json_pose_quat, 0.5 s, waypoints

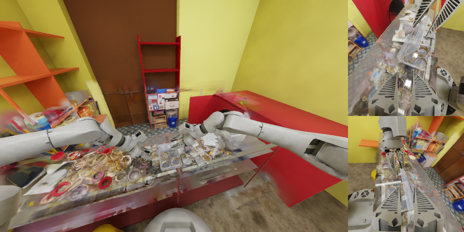R 495 35 158, 18 69 -70, 98 -5 21, 47. L 461 189 91, 28 -43 -86, -84 -55 0, 49. Base. Camera 50 26 671, 84 0 -54, -1 -100 0
{"right": {"position": [0.495, 0.035, 0.158], "rotation": [0.189, -0.639, -0.664, -0.339], "gripper": 0.047}, "left": {"position": [0.461, 0.189, 0.091], "rotation": [0.126, 0.849, -0.458, 0.231], "gripper": 0.049}, "base": [0.000, 0.000, 0.000]}

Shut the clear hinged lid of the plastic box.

{"right": {"position": [0.453, 0.023, 0.098], "rotation": [0.095, -0.598, -0.700, -0.378], "gripper": 0.065}, "left": {"position": [0.461, 0.190, 0.091], "gripper": 0.050}}
